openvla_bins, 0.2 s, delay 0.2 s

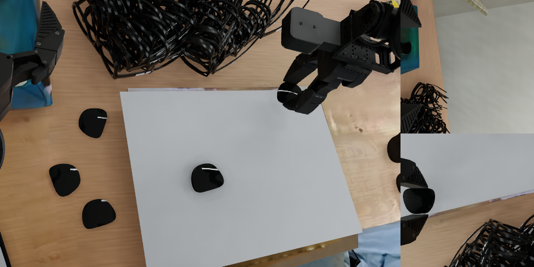R 163 -74 800, -33 28 90, 8 -94 32, 43. L -243 -170 540, -6 -82 56, 94 13 30, 108. Camera 759, 33 -28 -90

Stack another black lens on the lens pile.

113 143 119 131 125 120 75 128 128 128 128 128 128 255
